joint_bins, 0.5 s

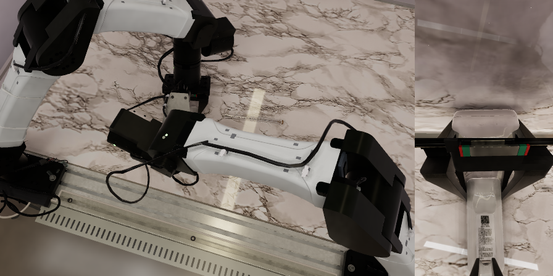R joints 83 133 109 -54 29 66, 150 74 63, 51 10 -85, 22 -97 2, 12. L joints -44 135 102 -73 23 -54, 232 92 14, -44 -11 -89, 23 -97 0, 51. Camera -101 -39 701, 39 9 -92, 28 -96 2

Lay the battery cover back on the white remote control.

128 129 119 139 128 128 0 128 128 128 128 128 128 81
